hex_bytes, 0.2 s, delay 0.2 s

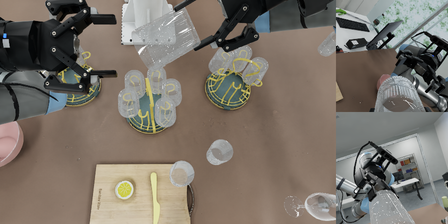R -64 276 236, 100 0 7, 6 31 -95, 87. L 50 269 274, -85 47 -26, -53 -69 49, 68. Camera 815, 6 91 41, 100 -7 0

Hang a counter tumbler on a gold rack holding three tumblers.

8027FF7FC7FE8067FB00A7FB8018027F8805805B1C
